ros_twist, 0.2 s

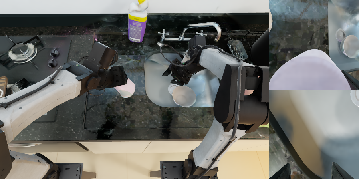R 395 -209 211, 20 39 -90, -47 -77 -44, 49. L 333 21 293, 43 -39 -81, 2 -90 43, 66. Camera -5 -8 870, 45 -6 -89, -2 -100 5

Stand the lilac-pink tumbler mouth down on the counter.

right_twist: {linear: {x: 0.010, y: -0.053, z: -0.108}, angular: {x: -0.61, y: 0.34, z: 0.02}}
right_gripper: {position: 0.038}
left_twist: {linear: {x: -0.033, y: -0.004, z: -0.055}, angular: {x: 0.70, y: 0.02, z: -0.02}}
left_gripper: {position: 0.055}
